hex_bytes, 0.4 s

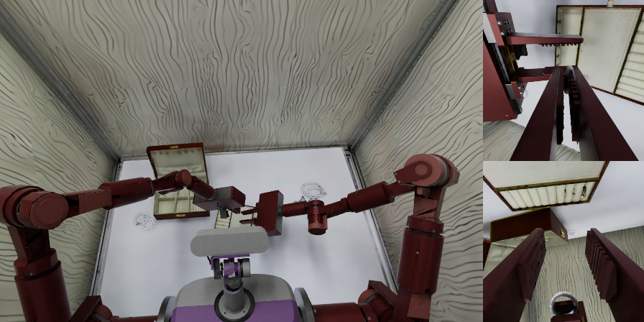R 3 1013 308, -82 57 4, -15 -14 -98, 31. L -25 955 320, 50 86 -4, -86 50 8, 3. Camera 1142, -1 87 49, 100 1 0

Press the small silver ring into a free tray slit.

9468608398259E6B18ABB800800800800800800FFF
